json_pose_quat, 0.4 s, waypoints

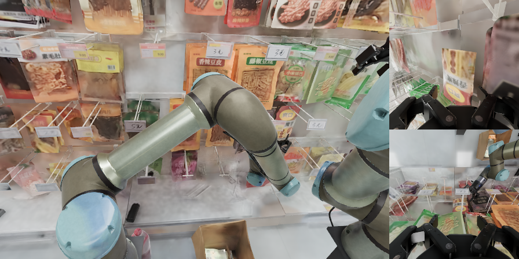R 368 -432 831, 45 0 -89, -1 100 0, 88. L 573 -332 448, 76 -59 27, 61 79 0, 88. Camera -255 203 1042, 82 -10 -57, -8 -99 6
{"right": {"position": [0.368, -0.432, 0.831], "rotation": [0.231, -0.003, 0.973, 0.000], "gripper": 0.088}, "left": {"position": [0.573, -0.332, 0.448], "rotation": [0.753, 0.197, 0.573, -0.258], "gripper": 0.088}}

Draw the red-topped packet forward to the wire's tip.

{"left": {"position": [0.603, -0.348, 0.449], "rotation": [0.753, 0.196, 0.572, -0.259]}}
